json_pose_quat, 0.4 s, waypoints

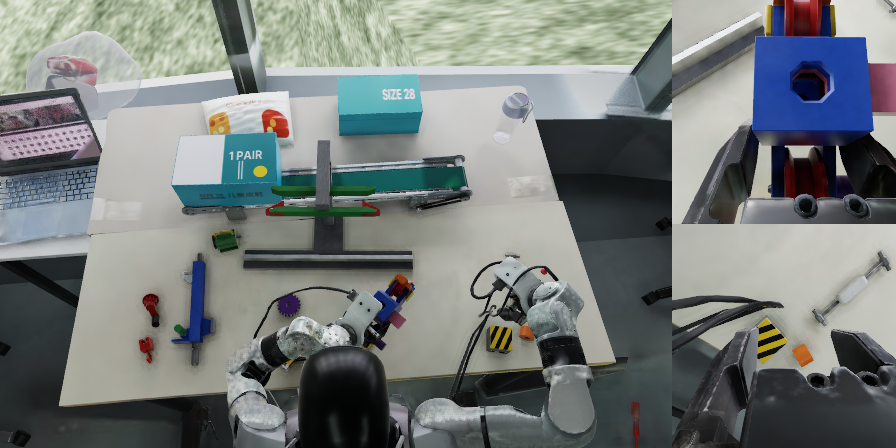R 236 -332 140, 24 10 -96, 63 -77 8, 51. L 239 -70 84, 49 -58 -65, -71 -70 9, 50. Camera -30 8 1063, 45 0 -90, -3 -100 -2
{"right": {"position": [0.236, -0.332, 0.140], "rotation": [0.008, -0.932, -0.337, -0.133], "gripper": 0.051}, "left": {"position": [0.239, -0.070, 0.084], "rotation": [0.196, 0.847, -0.332, 0.366], "gripper": 0.050}}

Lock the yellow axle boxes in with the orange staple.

{"right": {"position": [0.227, -0.353, 0.126], "rotation": [0.049, -0.972, -0.172, -0.150], "gripper": 0.052}, "left": {"position": [0.244, -0.098, 0.074], "rotation": [0.163, 0.870, -0.310, 0.346], "gripper": 0.008}}
